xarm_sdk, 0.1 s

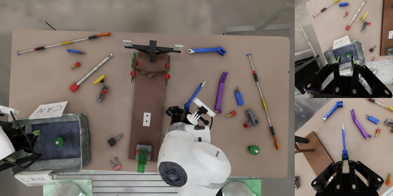R 421 -135 86, 39 -24 -89, -60 -80 -4, 20. L 368 372 240, 17 -5 -98, -27 -96 0, 42. Camera 455 -8 852, 2 2 -100, -1 -100 -2
right.set_servo_cartesian([420.6, -134.7, 85.5, -177.1, -27.0, -38.1])
right.set_gripper_position(196)
left.set_servo_cartesian([367.8, 371.9, 240.4, 179.9, -10.1, -15.7])
left.set_gripper_position(411)

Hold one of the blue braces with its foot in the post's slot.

right.set_servo_cartesian([413.2, -104.8, 111.5, -173.2, -23.4, -45.7])
right.set_gripper_position(4)
left.set_servo_cartesian([367.7, 371.9, 240.4, 179.9, -10.0, -15.7])
